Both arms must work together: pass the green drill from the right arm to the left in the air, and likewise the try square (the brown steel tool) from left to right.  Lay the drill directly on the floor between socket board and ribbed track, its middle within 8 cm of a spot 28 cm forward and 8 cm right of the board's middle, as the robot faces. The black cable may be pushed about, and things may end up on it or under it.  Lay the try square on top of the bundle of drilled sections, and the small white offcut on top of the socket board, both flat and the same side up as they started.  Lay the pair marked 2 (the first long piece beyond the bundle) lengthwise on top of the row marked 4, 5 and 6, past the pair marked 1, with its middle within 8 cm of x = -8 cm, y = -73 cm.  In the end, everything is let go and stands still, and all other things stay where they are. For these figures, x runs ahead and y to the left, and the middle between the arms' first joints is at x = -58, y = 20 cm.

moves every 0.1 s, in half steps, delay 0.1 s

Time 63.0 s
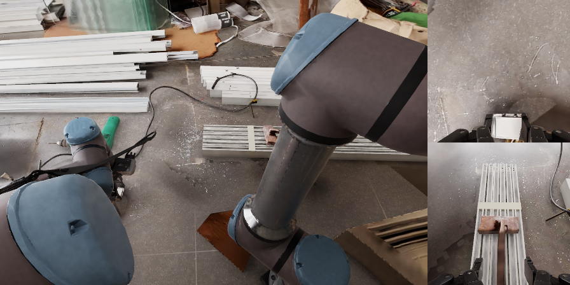C554 R574675400450587501502500600056 L423706348500600500494500400026

L501502501500500500475
L501502501500500500475
L501502499500500500475
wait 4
L501486499
L501468499
L501438499
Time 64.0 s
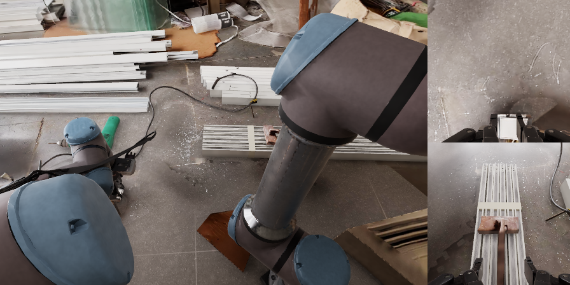C554 R574675400450587501502500600056 L423706348500600500494500400026

L501408501
L500402503
L500404503
L501428501
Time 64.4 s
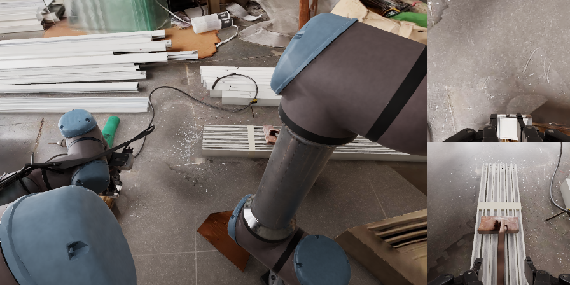C554 R574675400450587501502500600056 L423697348500600500494500400026

L501450501
L501470501
L500482503
L500488503
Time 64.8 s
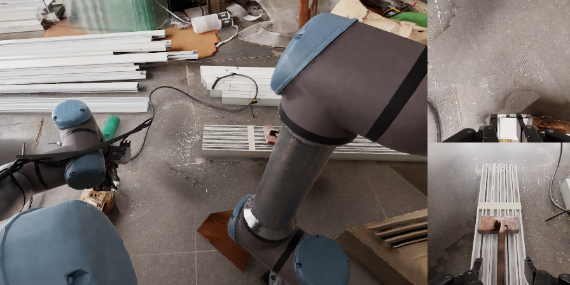C554 R574675400450587501502500600056 L423691348500600500494500400026

L500492503
L500496500
hold
hold
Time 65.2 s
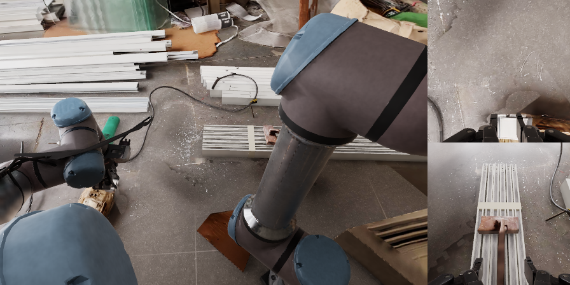C554 R574675400450587501502500600056 L423690348500600500494500400026

hold
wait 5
L489502494
L479500488
L479500488
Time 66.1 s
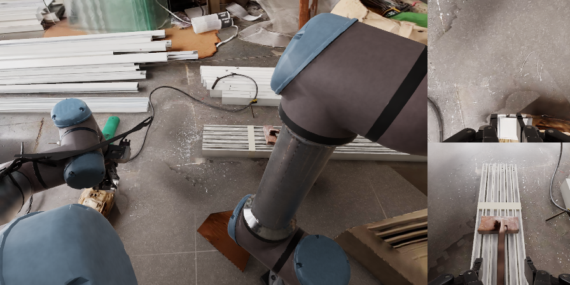C554 R574675400450587501502500600056 L423690347500600500494500400025

L473500485
L469496481
L472498483
L469496481
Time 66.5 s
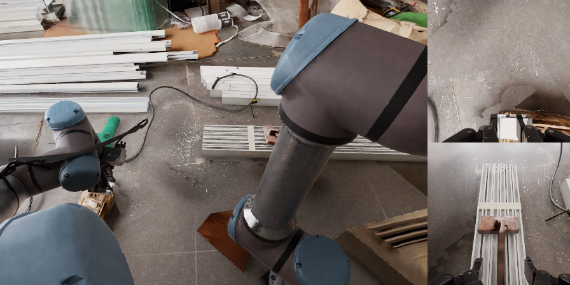C554 R574675400450587501502500600056 L420691345500600500494500400025

L464496479
L469496481
L466496481
L464498479
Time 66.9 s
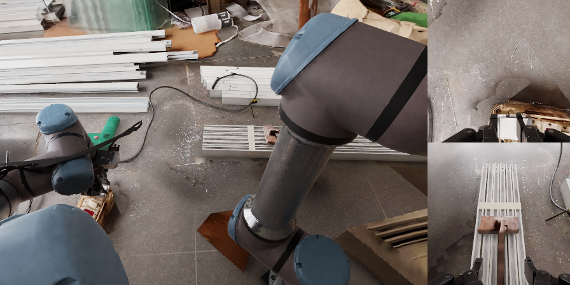C554 R574675400450587501502500600056 L416691343500600500494500400025

L469498481
L467498479
L466498478
L469496481
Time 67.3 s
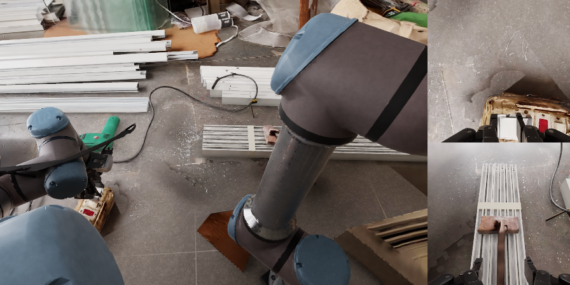C554 R574675400450587501502500600056 L412691340500600500494500400025

L467500479
L464502479
L470502482
L473510485
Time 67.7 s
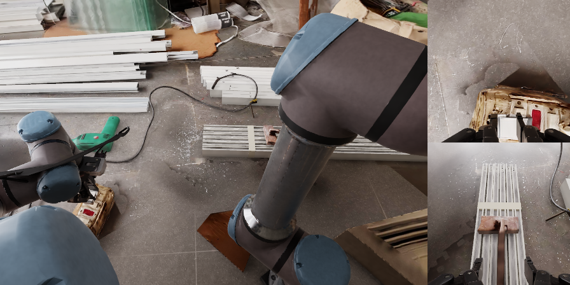C554 R574675400450587501502500600056 L408691338500600500494500400025

L479518488
L486520492
L491522494
L494520497
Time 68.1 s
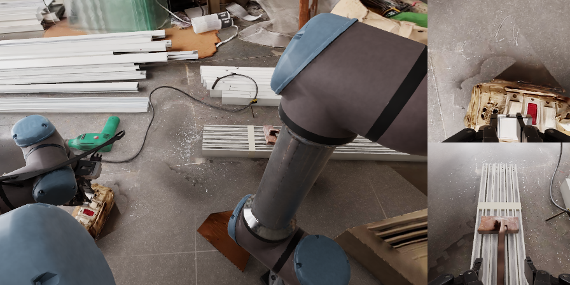C554 R574675400450587501502500600056 L406693337500600500494500400025

L496516499
L499512499500500500535
L499508499500500500535
L500504500500500500535
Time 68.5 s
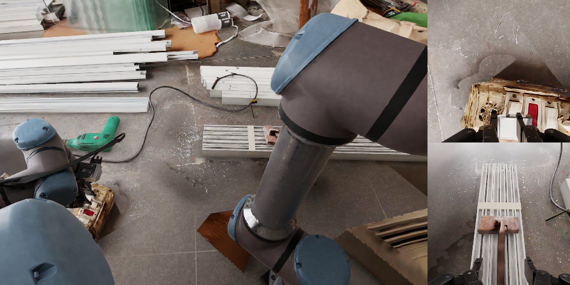C554 R574675400450587501502500600056 L406695336500600500494500400025

L500502500500500500535
L500500500500500500534
L500500500500500500518
hold
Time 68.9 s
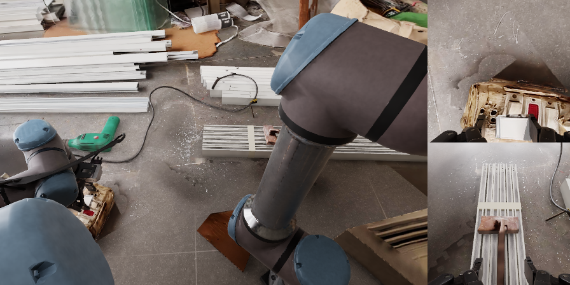C554 R574675400450587501502500600056 L406695336500600501494501400060

hold
hold
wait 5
L500484500500500500527
L500466500500500500527
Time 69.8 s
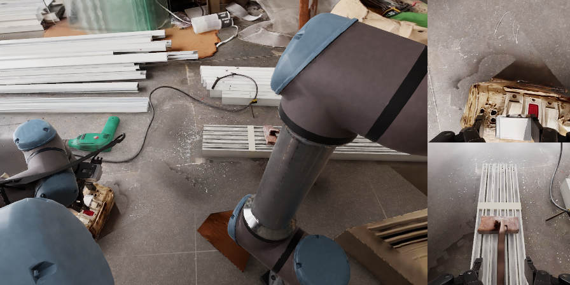C554 R574675400450587501502500600056 L406695336500600500494500400060

L500430500500500500527
L497396503500500500527
L499378501500500500521
L499368501500500500506
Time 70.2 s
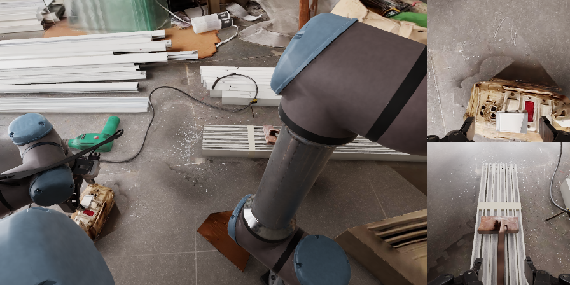C554 R574675400450587501502500600056 L406687336500600500494500400087

L499382501
L500398500
L500428500
L500452500
